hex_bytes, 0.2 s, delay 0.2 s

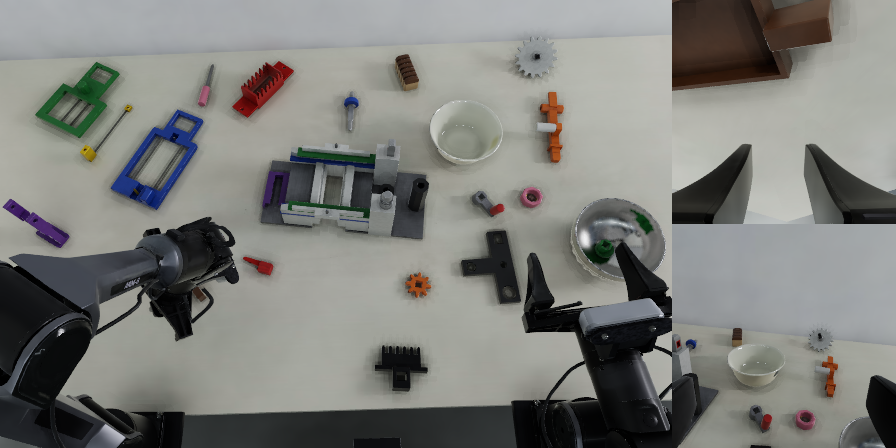R 281 601 209, -9 11 99, 99 -8 10, 100. L -296 769 216, -56 83 -3, 35 20 -92, 30. Camera 830, -2 92 40, 100 2 0

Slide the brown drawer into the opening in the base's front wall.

8008008008008008000008B081078B99880EB16B4F
